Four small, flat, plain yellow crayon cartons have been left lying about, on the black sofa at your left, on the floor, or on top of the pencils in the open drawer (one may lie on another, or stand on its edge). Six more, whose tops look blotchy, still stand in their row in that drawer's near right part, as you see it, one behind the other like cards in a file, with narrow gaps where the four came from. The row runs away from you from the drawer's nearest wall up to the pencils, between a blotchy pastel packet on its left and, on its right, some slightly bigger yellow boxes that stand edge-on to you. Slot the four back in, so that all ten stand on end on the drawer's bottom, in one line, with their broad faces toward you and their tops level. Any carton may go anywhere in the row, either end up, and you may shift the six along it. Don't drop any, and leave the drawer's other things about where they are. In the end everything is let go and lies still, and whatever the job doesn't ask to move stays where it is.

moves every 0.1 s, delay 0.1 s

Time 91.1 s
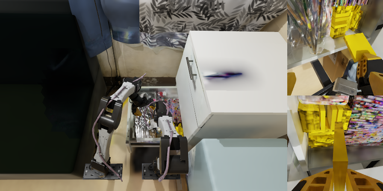C558 R553738344533592521489481598012 L517730359555577468583446514090

R512518513486504516490 L487495499
R506513511491502512490 L489495499
R502513510495501510490 L491495499
R500513509497500508490 L493495499
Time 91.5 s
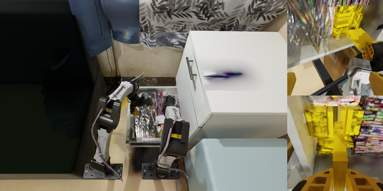C558 R558743346524597507496494600012 L514729359555577468583446514090

R501514508497501507490 L493495499
R501513507497501506490 L494495500
R501510508498501505490 L494495500
R501509508499500504490 L494495500
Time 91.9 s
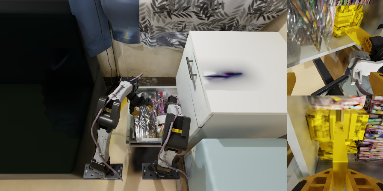C558 R559748346520598501498499600012 L513729359555577468583446514090

R500509508499500504490 L494495500
R501509508499500504490 L494494500
R501509509500501504490 L494494500
R500506509501501504490 L495495500
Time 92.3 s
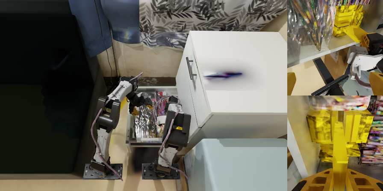C558 R560750346519598498499502600012 L513729359555577468583446514090

R499503508501500503490 L496496500
R499501509501500503490 L496496500
R499501509501500503490 L496496499
R499502508501500503490 L496497500
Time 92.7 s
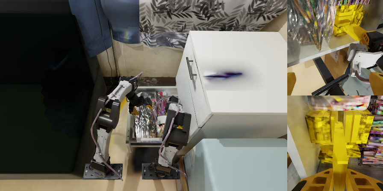C558 R560750346518598498499502600012 L512728359555577468583447514090

R498502507 L498498500
R498502504
R498501503
hold
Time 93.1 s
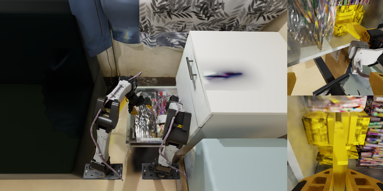C558 R560751348516599499499501600012 L512727359555577468583446513090

hold
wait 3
R501503500
R502506499
R502506499
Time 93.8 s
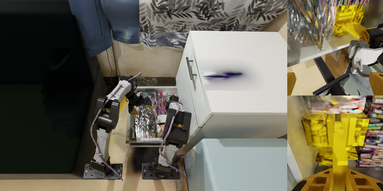C558 R560752348516599499499501600012 L512727359555577468583446513090

R501508498
R501509496
R501510495
R500511493
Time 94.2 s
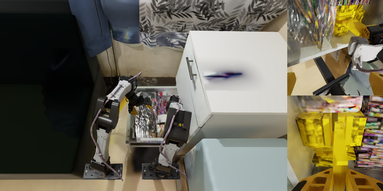C558 R561753350516599501499499600012 L512727359555577468583446513090

R499512491
R499512489
R498510488
R498508488
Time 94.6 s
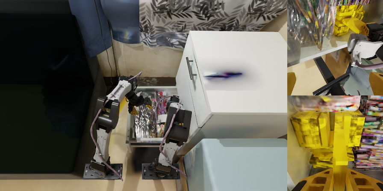C558 R562755350516599501499499600012 L512727359555577468583446513090

R498507489
R498507489
R497507489
R497506489
R498505491
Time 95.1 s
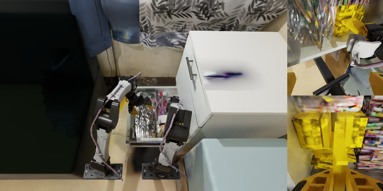C558 R561756348516599500499500600012 L512727359555577468583446513090

R499502495
R499504498
R500505499
R500507500
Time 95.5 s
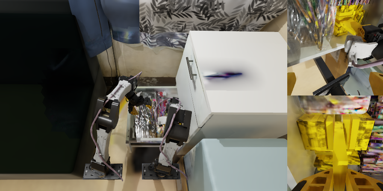C558 R561757348516599499499501600012 L512727359555577468583446513090

R500507499
R500508499
R500508499
R500508498
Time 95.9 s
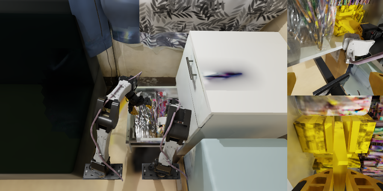C558 R561760348516599499499501600012 L512727359555577468583446513090

R500508498
R500506499
R500506499
R500507499
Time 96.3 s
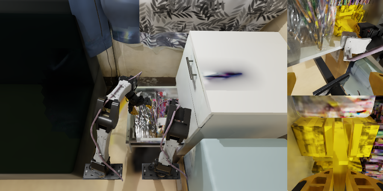C558 R561762347516599499499501600012 L512727359555577468583446513090

R500506499
R500507498
R500508499
R500507499
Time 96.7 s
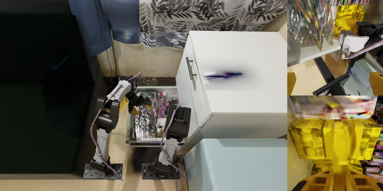C558 R561764348516599499499501600012 L512727359555577468583446513090

R500504499
hold
hold
hold
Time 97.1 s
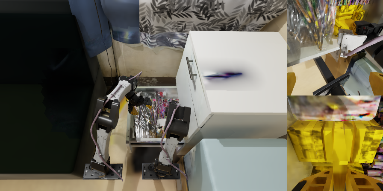C558 R561765347516599499499501600012 L512727359555577468583446513090

R500510500
R500519501
R499526498
R499527497
R499517497
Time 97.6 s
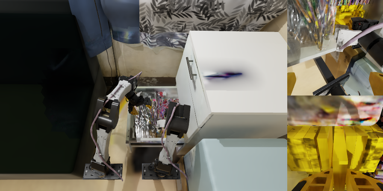C558 R561773348516599500499500600012 L512727359555577468583446513090

R499508497
hold
hold
R500500500500500499514
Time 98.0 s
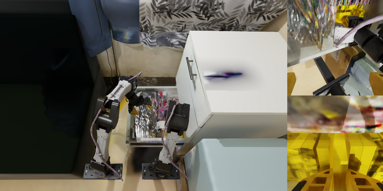C558 R561775347516599499499501600012 L512727359555577468583446513090

R500500500500500499511
R500500500500500500508
hold
hold
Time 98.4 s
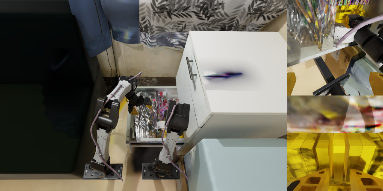C558 R561775347516599499499501600023 L512727359555577468583446513090

hold
R501489503501500499500
R502478506503500499500
R503464511505500499500
R504453518507500498500
R497450519507500498500
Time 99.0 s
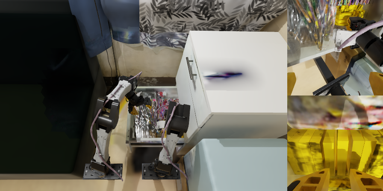C558 R561769346515599497499503600023 L512727359555577468583446513090

R490450519507500498500
R480449514507500499500
R473448511507501499500
R470448509506502499507
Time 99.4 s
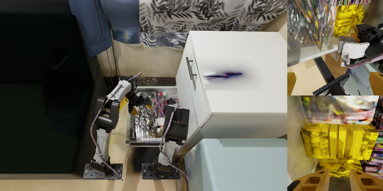C558 R555756345515599497496504600023 L512727359555577468583446513090

R468448509506503499507
R469450508506504499500
R469451507506505499500
R480464509506505499500
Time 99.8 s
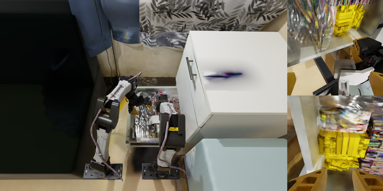C558 R544743343516599494495507600029 L512727359555577468583446513090

R490476512507505500500
R498485511506504500500
R499486509505503500500
R499486509505502500500
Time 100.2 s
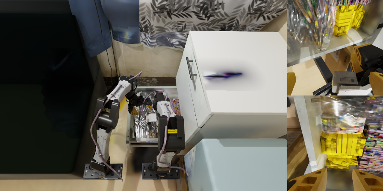C558 R542741344516599495498505600029 L512727359555577468583446513090

R499486509505502500500
R499488508505501500500
R499492505503500500500
R499497502
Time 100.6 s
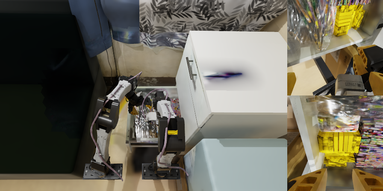C558 R542737346516599499500501600029 L512727359555577468583446513090

hold
hold
hold
hold
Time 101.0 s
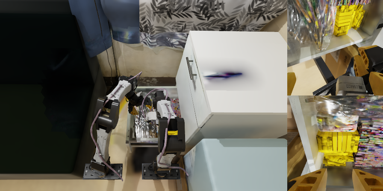C558 R541737346516599500499501600029 L512727359555577468583446513090

hold
hold
hold
hold
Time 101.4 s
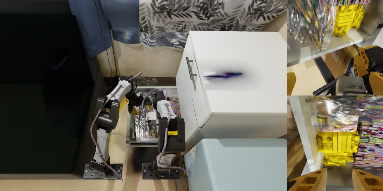C558 R541737346516599500499501600029 L512727359555577468583446513090

hold
hold
hold
hold
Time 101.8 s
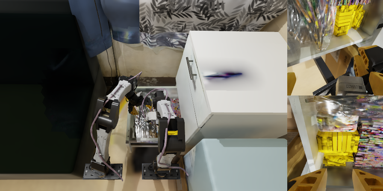C558 R541737346516599500499501600029 L512727359555577468583446513090

done
